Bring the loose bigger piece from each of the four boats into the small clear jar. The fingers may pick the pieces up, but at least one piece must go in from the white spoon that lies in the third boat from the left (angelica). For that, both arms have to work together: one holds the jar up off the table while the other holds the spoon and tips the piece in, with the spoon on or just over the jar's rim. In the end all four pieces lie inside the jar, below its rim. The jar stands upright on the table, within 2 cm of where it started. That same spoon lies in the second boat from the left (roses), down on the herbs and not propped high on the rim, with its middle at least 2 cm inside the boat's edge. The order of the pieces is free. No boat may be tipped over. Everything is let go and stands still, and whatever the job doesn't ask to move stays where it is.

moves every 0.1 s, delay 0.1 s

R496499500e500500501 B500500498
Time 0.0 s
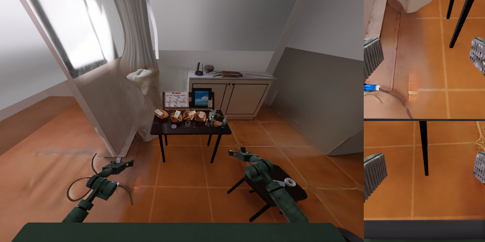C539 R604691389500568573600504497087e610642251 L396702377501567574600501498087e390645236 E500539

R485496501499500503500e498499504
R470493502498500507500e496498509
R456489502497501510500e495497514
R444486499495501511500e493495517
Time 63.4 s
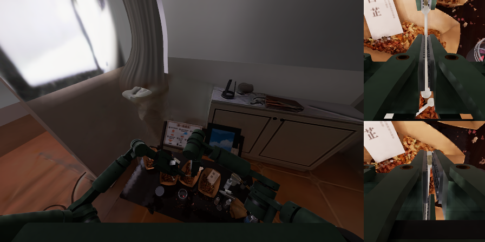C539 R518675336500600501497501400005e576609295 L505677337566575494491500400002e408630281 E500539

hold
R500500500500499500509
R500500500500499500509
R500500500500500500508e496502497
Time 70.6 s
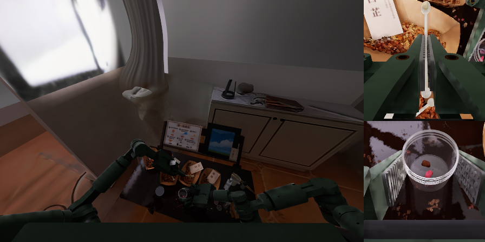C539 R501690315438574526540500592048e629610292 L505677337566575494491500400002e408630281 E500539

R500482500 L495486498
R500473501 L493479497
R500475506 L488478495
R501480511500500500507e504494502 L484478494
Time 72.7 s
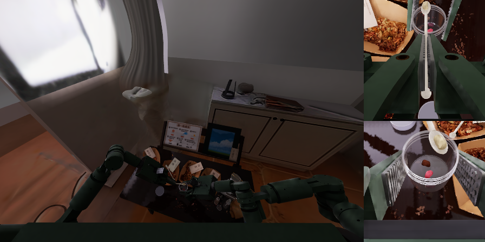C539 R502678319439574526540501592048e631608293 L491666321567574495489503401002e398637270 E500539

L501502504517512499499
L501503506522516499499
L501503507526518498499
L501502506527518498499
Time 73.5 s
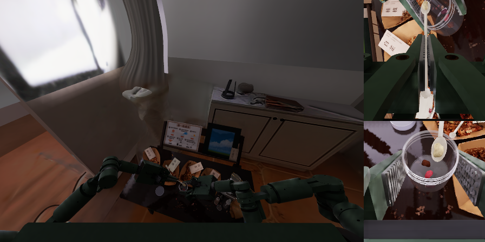C539 R502678319439574526540501592048e631608293 L493666326573567513452564440002e383638264 E500539

L502496502524517499499
L503496501524516498499
L503497501524516498499
L503496500524517498499
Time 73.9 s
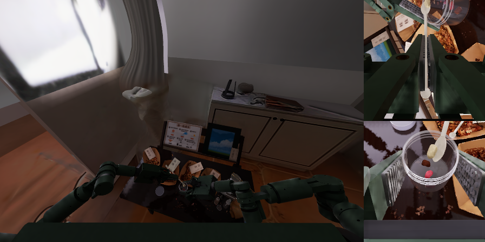C539 R502678319439574526540501592048e631608293 L495664328579559517444581482002e374636263 E500539

L502496500524517499499
L502497499521514499499
L502497499519512499499
L501498499513509499499
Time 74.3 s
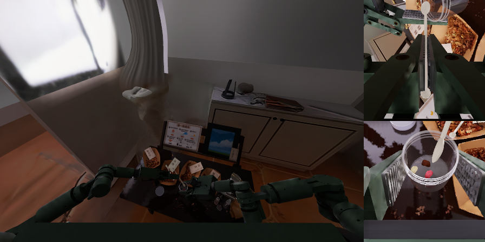C539 R502678319439574526540501592048e631608293 L496662327585551517447581524002e367633264 E500539

L500499499507506499499
L500499500503502500499
hold
hold
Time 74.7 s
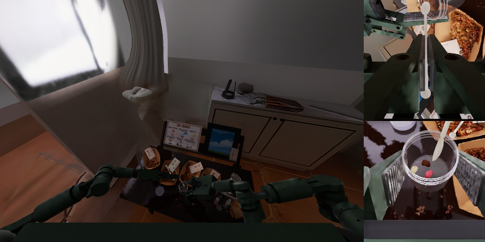C539 R502678319439574526540501592048e631608293 L496661327586549516449579535002e364631266 E500539

hold
hold
R500502497 L500496500
R500504494 L500492501
R499510490 L498494503494496500499
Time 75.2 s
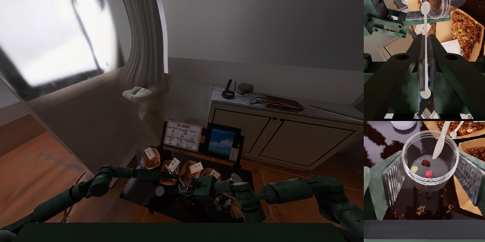C539 R502679319439574526540500592048e631609292 L496660327586549516449579535002e364631266 E500539

R498516488 L496498505489492501499
R498520491 L495503507482488502499
R499521495 L493506509476484502499
R500516498 L491508511472480502499
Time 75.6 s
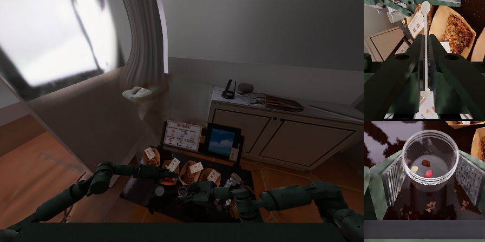C539 R501686315439574526540500592048e630613289 L494661329582554517444582509002e368632266 E500539

R500511499 L490509511468477502499
R500507500 L490508510467477502499
R500506500 L490508509467477503499
R500503500 L491507507466477503499
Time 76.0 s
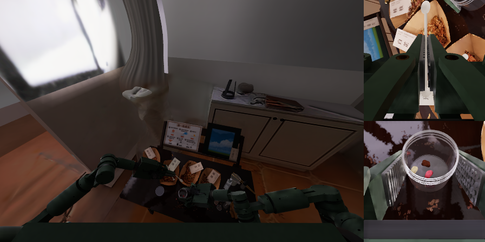C539 R501690315439574526540500592048e630615287 L489666333574566514448569450002e377634269 E500539

L492506506466477502499
R500500500500500500514 L492505506467475502499
R500500500500500500509 L492505505468475503499
R500500499500500501507 L491505505473471502499
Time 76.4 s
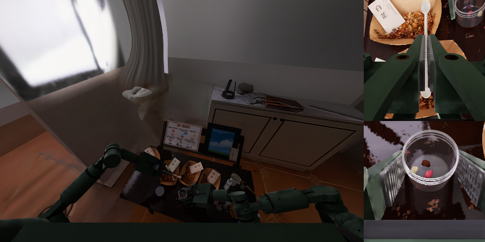C539 R501690315439574526540500592053e630615287 L485669335568574503473529408002e386634274 E500539

L491505505477466502499
L492508503485463501499
L494509505492461502499
L497510502495464503499
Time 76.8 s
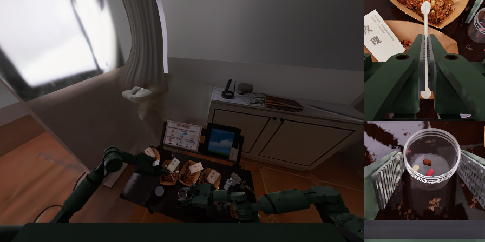C539 R499691315438574526540501592057e628616287 L479672339561578517525501403002e392638267 E500539

L499508503498467503499
L501509503499474503499
L503510502499481502499
L502517501499489501499
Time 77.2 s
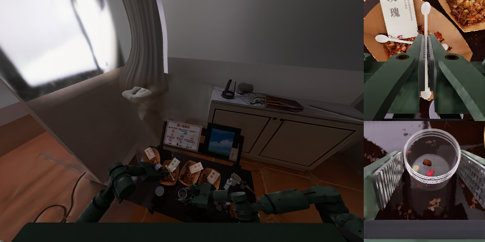C539 R499691315438574526540501592057e628616287 L478677341543581540568500426002e404643252 E500539

L501524499499496500499
L499521499e492502494
L499517499
L499511500
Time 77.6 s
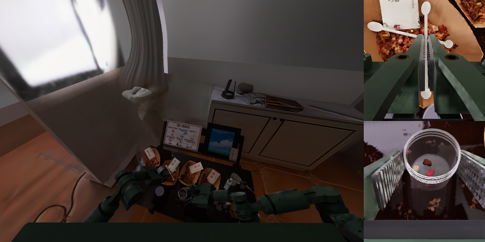C539 R499691315438574526540501592057e628616287 L479684341542581541570500429002e405644248 E500539

L499508500
L500504500
hold
L500500500500499500514
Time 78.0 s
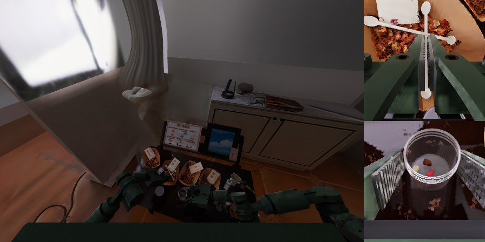C539 R499691315438574526540501592057e628616287 L479687341542581541570499429002e404644247 E500539

L499500500500499500513
L500500500500500500511
hold
hold
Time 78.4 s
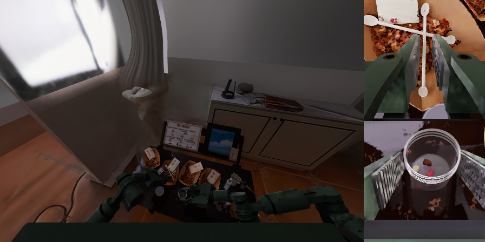C539 R499691315438574526540501592057e628616287 L479687341542581541571499429013e404644247 E500539

hold
R504496499 L499494499
R507492498 L498489499
R513483495 L497478498
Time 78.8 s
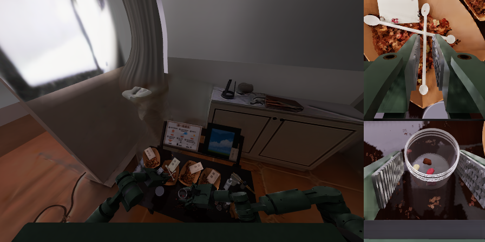C539 R501689314438574526540501592057e631615286 L478685341541581541571500429013e405644247 E500539

R519475492 L495469497
R519471493 L490465498
R516469494 L486465498
R510477497 L489475499
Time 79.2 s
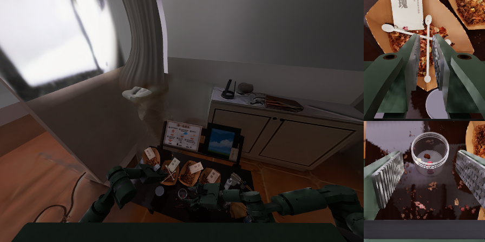C539 R509679311438574526540501592057e638611286 L476673339541582541571500429013e407643249 E500539

R505486499 L494484500
R502494500 L497492500
L500498501
hold
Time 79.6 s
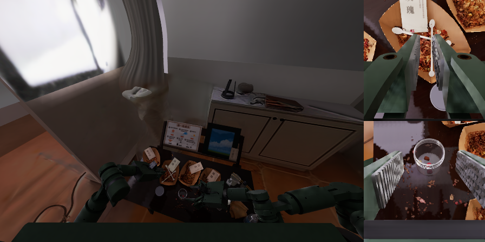C539 R511674310438574526540501592057e641608287 L474667338541581541571500429013e408642252 E500539

hold
hold
hold
hold
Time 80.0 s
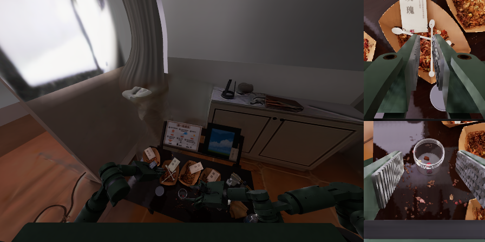C539 R511674310438574526540501592057e641608287 L474667338541581541571500429013e408642252 E500539

hold
hold
hold
hold
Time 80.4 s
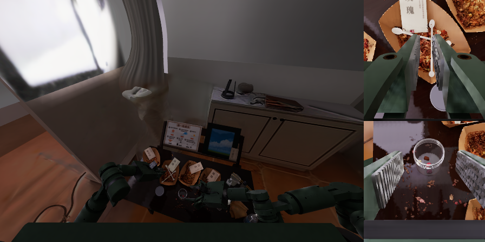C539 R511674310438574526540501592057e641608287 L474667338541581541571500429013e408642252 E500539

hold
hold
hold
hold
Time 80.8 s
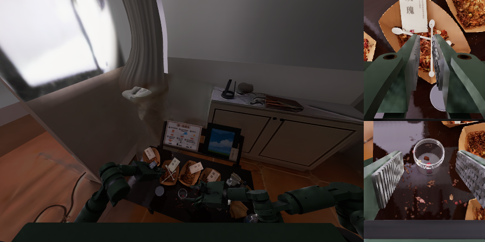C539 R511674310438574526540501592057e641608287 L474667338541581541571500429013e408642252 E500539

done
